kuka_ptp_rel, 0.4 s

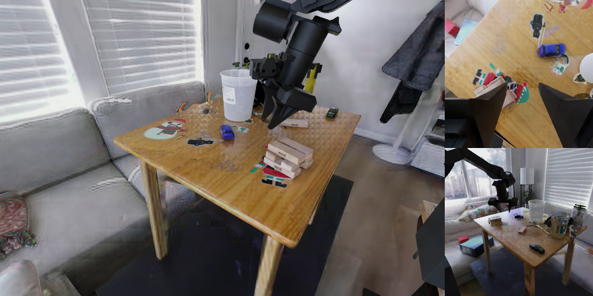R joints 9 120 97 -50 -9 -28, 460 99 80, 26 20 -95, 61 -79 0, 54. Camera 306 515 264, 48 -71 -52, -83 -56 0

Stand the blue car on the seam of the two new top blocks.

PTP_REL {A1 2.01, A2 7.68, A3 10.28, A4 -1.38, A5 9.63, A6 21.93}
GRIP(54.6)
